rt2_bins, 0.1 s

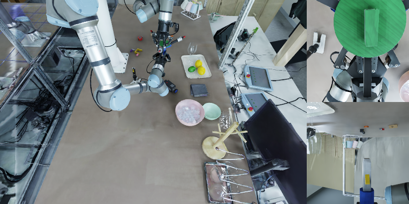R 463 -167 269, 20 98 2, -98 20 0, 20. L 437 -264 358, -10 -39 -91, 97 -24 0, 29. Camera 439 -1150 1009, -3 58 -82, 100 6 0

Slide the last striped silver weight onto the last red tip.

0 128 128 128 128 128 128 254 128 128 128 129 128 128 122
